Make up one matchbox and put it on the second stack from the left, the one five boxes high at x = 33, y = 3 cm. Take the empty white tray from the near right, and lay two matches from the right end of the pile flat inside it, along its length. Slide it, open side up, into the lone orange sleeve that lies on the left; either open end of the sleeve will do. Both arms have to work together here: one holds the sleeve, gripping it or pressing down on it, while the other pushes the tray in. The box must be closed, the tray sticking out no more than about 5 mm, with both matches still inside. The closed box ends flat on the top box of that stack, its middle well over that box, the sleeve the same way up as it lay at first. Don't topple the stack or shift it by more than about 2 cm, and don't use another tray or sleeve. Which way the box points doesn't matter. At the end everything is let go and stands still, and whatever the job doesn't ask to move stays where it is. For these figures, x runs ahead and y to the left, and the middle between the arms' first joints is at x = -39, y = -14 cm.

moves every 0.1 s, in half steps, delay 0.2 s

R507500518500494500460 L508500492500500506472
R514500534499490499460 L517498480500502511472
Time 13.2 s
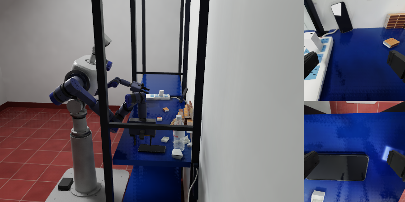C521 R489702588499600500400499510083e449681645 L497691805594534491490502401083e355709823

R527496564497476497460e482474564 L533498462501502524484
R540494588497460494460e472472574 L547502451504500535495
R525496557499476496472e480502525 L533490470503500517500e651534487
R527498564496468496488 L540492463503502525500
R521500547496472496495e479518507 L528504469503502525500e647506469
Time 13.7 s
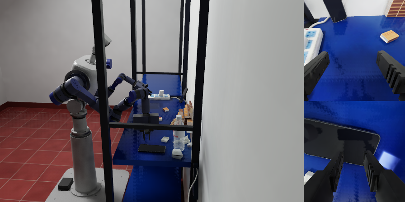C521 R495700603502600498400502490020e445678656 L504693798585552491489501401056e388720821

R525500565496464493500 L545484458501502524500
R520500548496472496500e482518501 L527504470503500523500e616484460
R524500561497464494500 L541494462504508524500
R537504585494442492500 L554518446507516544500
R540504599492436492500 L561512442507532533500
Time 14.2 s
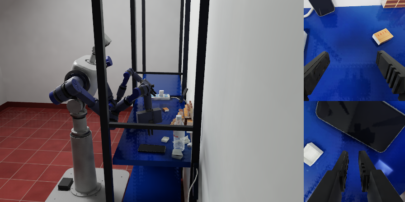C521 R501700617507600496406505465012e440682658 L512693789572569491488500401055e422719812

R538506598490436490500 L555514451504546521500
R538508598493434490500e484526484 L544522462503550511500
R537510596493436490500e493526473 L537524466500554500500e520488542
R538514595492436492500 L528526475500554500500e513490549
R540516599492436492500 L523526483500554500500
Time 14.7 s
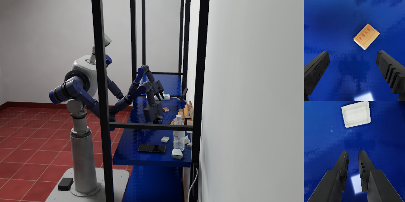C521 R512701645520598496447508415012e433686659 L526700774544586475450500413055e448709807

R542514607492438489500 L520522486499554499500
R544514615493438490500e518502473 L516522490500552500500
R540518607493450493500e528498469 L507512496500546500500
R537520593493460493500 L500502503501538501500
R525514568497472497500 L499500504503526500500
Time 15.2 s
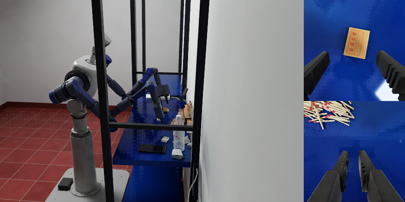C521 R523705674529596504504503400012e434688656 L530708769525586456413500450055e452706817

R516510544499484499500 L501498504500516500500
R508504520499494499500e513498484 L500500503500508500500
R501502504e513502482
hold
hold
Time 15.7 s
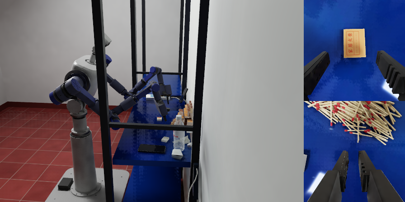C521 R527708688531595507522500403012e437685655 L530707769516586452406499467055e456703819

hold
hold
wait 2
R510510499500500503500
R520522497500498506500
R523530500497496511500
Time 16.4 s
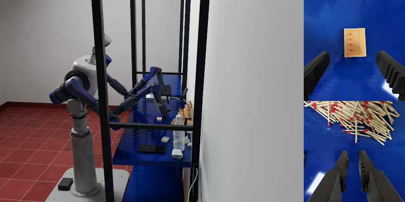C521 R528709688530595506522499403012e438685653 L530707769516586452406500467055e456703820

R524534504497494517500e544462482
R518528501499496510500e534478477
R513522493497500503500
R503518497
R499514501
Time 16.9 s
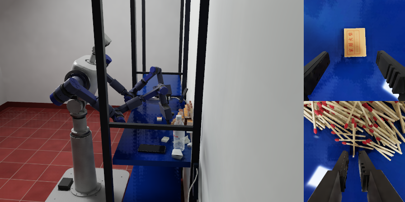C521 R533717688521598505526500403012e445680651 L530707769516586452406500467055e456703820

R499508501
Re506500489
Re506500489
hold
hold
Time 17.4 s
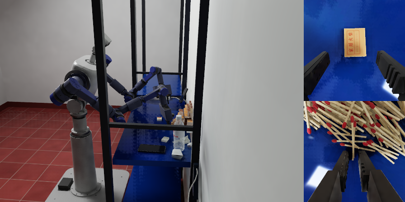C521 R533718688521598505525499403012e445680649 L530707769516586452406500467055e456703820

hold
R500500500
R500498500
R500500500500500500489
R500502500500500500489
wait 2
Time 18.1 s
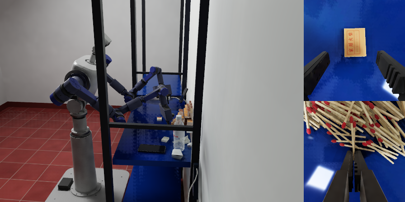C521 R533718688521598505525499403001e446680649 L530707769516586452406500467055e456703820

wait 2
R500488500
R500472503
R497468497503516503500
R497466489506530506500e513486496
R496472487507546507500e511486500
R496480484508558508500
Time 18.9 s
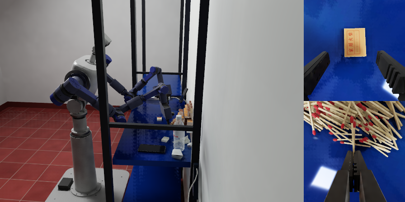C521 R533713687519598504517501401001e447678650 L530707769516586452406500467055e456703820

R494486480510560510500
R494486480510560510500
R493490479510560510500
R492494475510560510500e503500497
R490494470510560510500e506502492
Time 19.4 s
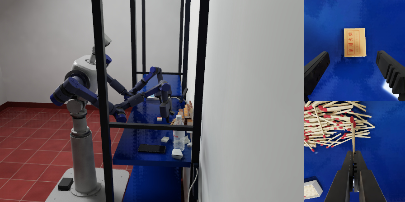C521 R532709682514599504466508406001e448674652 L530707769516586452406500467055e456703820

R493494465510562510500
R493494462510562510500
R492496458510560510500
R490496451510560510500
R490498442510562510500e501514484
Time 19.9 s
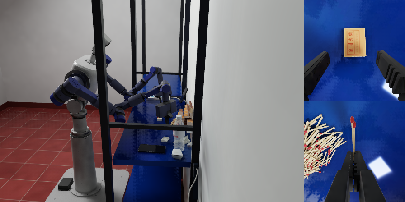C521 R529707672507599507415510448001e448674653 L530707769516586452406500467055e456703820

R489502426510562510500e503520475
R487504411510560510500
R486504404508554508500
R486506404507546507500
R490506428504528504500
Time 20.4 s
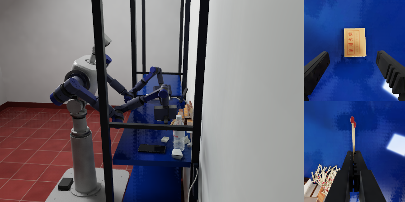C521 R526706653504599514400503505001e448678650 L530707769516586452406500467055e456703820

R494504452503514503500
R497502477501506501500
R499500496
hold
hold
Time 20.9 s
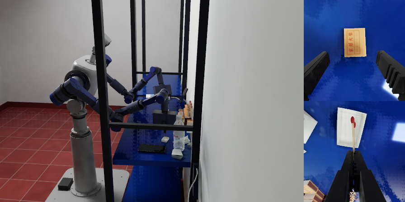C521 R524708639504599516403500525001e449680645 L530707769516586452406500467055e456703820

hold
R504512501504496499500
R506524503510492499500
R503528497511492497500
R501528493511492497500
R499518490507496499500
R497508489
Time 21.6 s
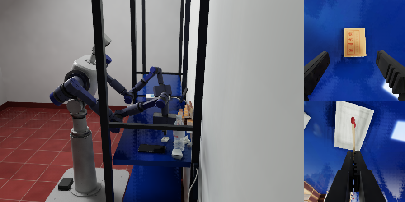C521 R525712639504597523402499519001e448682644 L530707769516586452406500467055e456703820

R497504494
hold
hold
hold
R500500500500500500514
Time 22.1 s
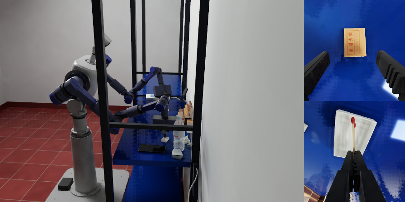C521 R524714637504597525402500518000e447684643 L530707769516586452406500467055e456703820

R500500500500500500509
hold
hold
hold
hold
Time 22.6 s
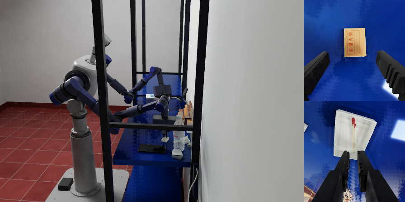C521 R524714637504597525402500518009e447684643 L530707769516586452406500467055e456703820

hold
R500490497500502500540 L500506494
R499482496500504500540 L500510489
R497488492500518500534 L500518489
R496496487500530500517 L501522487
R492500483500538500500 L501524487500498500500
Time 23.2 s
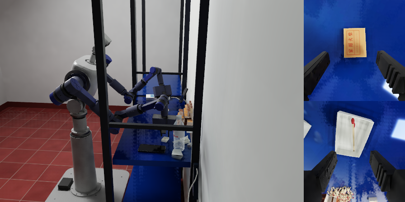C521 R524712636505597525402500522046e447684644 L530708769517587453406500467055e455703819

R492500480500546500500 L500524489
R490510476500530500500 L499522493
R490520473500514500500 L499518496
R494522483500506500500 L500512497
R497522494 L501510499
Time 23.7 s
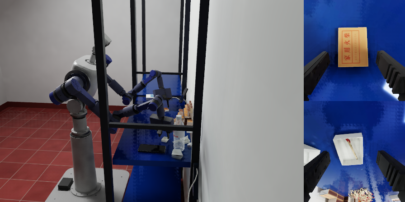C521 R522712632513597523413500550056e444685648 L531714766517587453406500466055e453705818

R499518499 L500508500
R499514499 L500506500
R500506500
hold
hold
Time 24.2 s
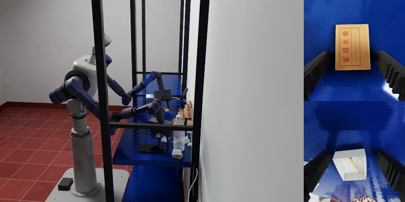C521 R521717629513597522415500553056e442687648 L531716766517587453406500466055e452706818

hold
R501500499500500500494 L500500500500498500494
R500500500500500500494 L500500500500498500494
R500500500500500500489 L499502499500500500489
R500500500500500500489 L500500500500500500489
R500500500500500500489 L500500500500500500489
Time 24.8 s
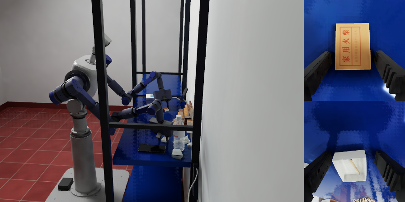C521 R521718629513597522415499553050e442687648 L531717766517587453406500466049e451706818

R500500500500500500489 L500500500500500500489
R500500500500500500489 L500500500500500500489
R500500500500500500489 L500500500500500500489
R500500500500500500489 L500500500500500500494
R500500500500500500494 L500500500500500500494
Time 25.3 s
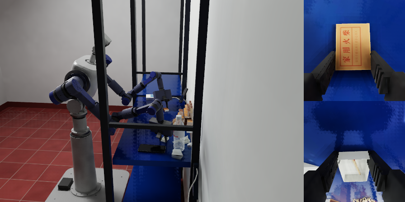C521 R521718629513597522415499553033e442687648 L531717766517587453406500466036e451706818

R500500500500500500494 L500500500500500500494
R499486504500500500494 L497482494500500500504
R499472510500500500504 L496464490
R494470537504488499500 L482458459500508500500
R489472557508478497500 L467456428499514499500
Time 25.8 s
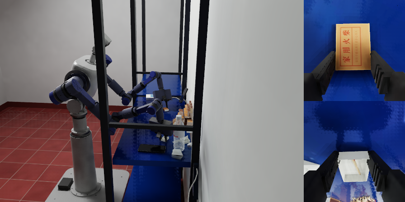C521 R521717629513597522415500553033e442687648 L530716765517587453406500466036e452706818

R480482579511472497500 L458470404499518499500
R476494598511466497500 L453484391500520500500
R476500603511466497500 L455496384500518500500
R479500603513468496500 L458502381500518500500
R480502602510472496500e477508517 L462508380500516500500
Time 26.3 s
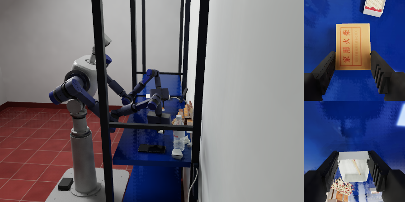C521 R517711649509594532405499531033e440685654 L520707742510586451402500479036e456704805

R482504600508474497500e479512510 L465510380500514500500
R486506582507482499500 L475510393500512500500
R489504565503492500500 L483510404500508500500
R493502547 L492506432
R497500531e497516483 L499504456
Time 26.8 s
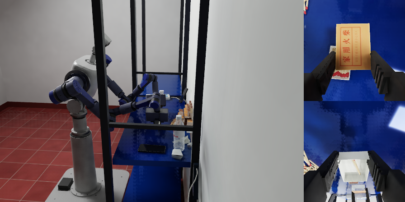C521 R513712672503591541400500509033e435686659 L512709714504587450400500492036e455702790

R499500516e501518476 L500500480
L499500496
hold
hold
hold
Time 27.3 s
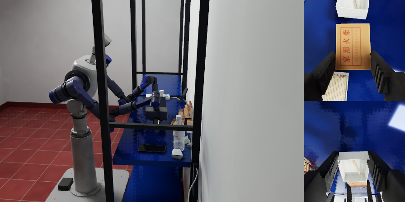C521 R512712680503591542400500508033e433687658 L511711704503587450400500494036e456701784

R501502504500502500500
R501504510501506501500
R501502510
R500502508e506516475
R499502510e507520467
R499502507
R499500507
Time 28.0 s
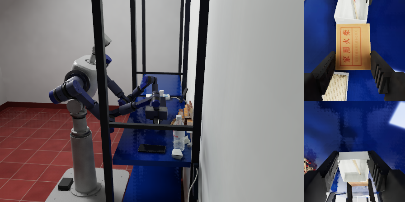C521 R512712683503590543401499510033e433688657 L511711704503587450400500494036e456700784

R496502504496496501500
R493502501492492500500e510508473
R496500501493494499500e510512470
R501498501486490500500
R504494507477484500500
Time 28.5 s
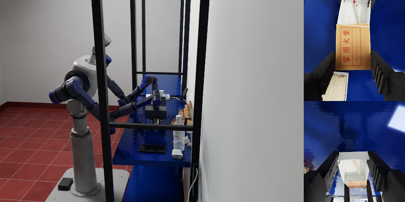C521 R511713684502592539400499508033e434690653 L510711704503587450400500494036e456701784

R506494508484488499500
R504496504494494500500
R503498503497496500500e513498484
R503498503496498499500e513500482
R501498501494498500500
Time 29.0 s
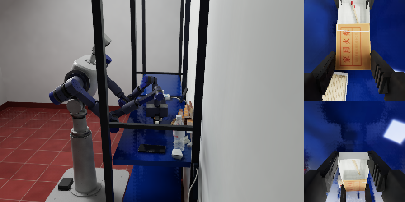C521 R512712686499596528400500499033e439687651 L510711703503587450400500494036e456701784

R503498503
R504498504497498500500
hold
hold
hold
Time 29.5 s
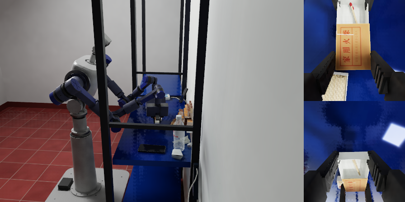C521 R512712686498597525400499496033e441686649 L511711703503587450400500494036e456701784

hold
R500500506500500500490
R499500513
R497500517
R499498521
R499500518
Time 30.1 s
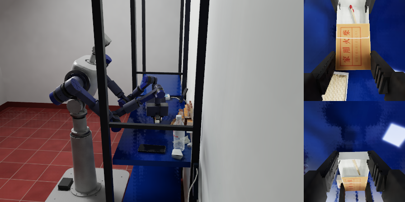C521 R512712688499597525400499496033e441686650 L511711704503587450400500493037e456701784

R499500513e506502489
R500500506500500500514e507502484
R500500500499500499510
hold
hold
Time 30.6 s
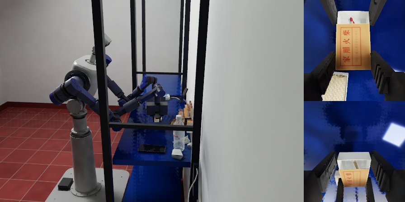C521 R512711691499597525400500496041e441685650 L511711703503587450400500494037e456701784

hold
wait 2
R500502489
R500504475501500501500
R501502473
R501500476
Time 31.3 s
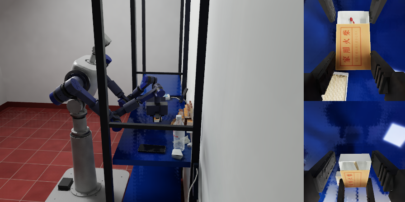C521 R512711690499597525400500497043e441686649 L511711703503587450400500494037e456701784

R501500487500498500482
R500500497500500500482
R500500500500500500491
hold
hold
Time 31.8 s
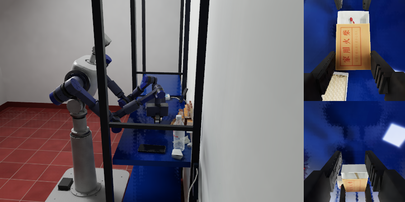C521 R512712686499597525400500496027e442687647 L511711703503587450400500494037e456701784

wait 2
R499500507
R500500514
R500498520
R499496521e504496499
R500498520e506498494
R500500517
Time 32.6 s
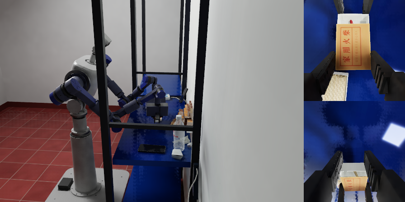C521 R512712688498597525400499496025e442686648 L511711703503587450400500494037e456701784

R500500511
R500498508
R500500506
hold
hold
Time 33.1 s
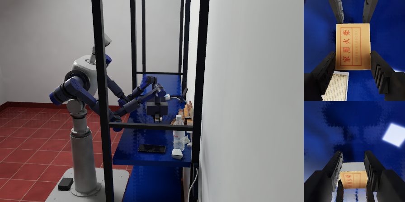C521 R512712691498597524400499496025e442685648 L511711704503587451400500493037e456701785

hold
R500498492 L501492516
R500498480 L501484533
R501486467 L510476555500478500500
R504474459 L520470571501454501500
R504466465 L531472562500444500500
R503460472 L540474551500440500500
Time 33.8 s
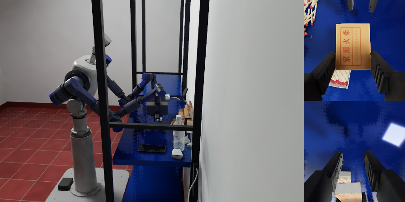C521 R512709688498597525400499496025e443685646 L512705711509586450402500481037e456701787

R501468482 L548476545501438499500
R501480490 L555476541503438497500
R500490494 L564480535503438500500
L571480531500436500500
L585478531501436499500
